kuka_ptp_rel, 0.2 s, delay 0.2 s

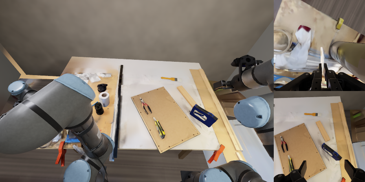R joints -72 -53 -112 -78 81 15, 372 -370 429, 48 -1 -88, 0 -100 1, 88. L joints -27 -93 -122 -46 85 -53, 357 668 123, 14 10 -98, 89 43 17, 9. Camera -86 56 899, 66 1 -75, 5 -100 3

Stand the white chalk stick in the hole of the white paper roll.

L: PTP_REL {A1 -0.95, A2 0.04, A3 0.13, A4 -0.04, A5 -0.93, A6 -1.87}
L: GRIP(0.0)
